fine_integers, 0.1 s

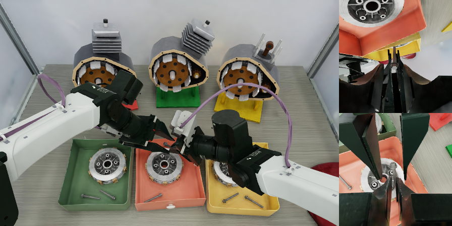R 325 -10 127, 38 83 -41, 92 -35 15, 5. L 328 17 139, 7 -51 -86, 92 -30 25, 31. Camera 4 0 709, 60 1 -80, 2 -100 0
32516,-1007,12655,-18110,-13814,-13036,508,32763,1664,13926,21781,14836,-3292,3096

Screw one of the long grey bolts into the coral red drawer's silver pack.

32516,-1007,12668,-18108,-13813,-13040,0,32661,1650,13514,21785,14903,-3355,3070
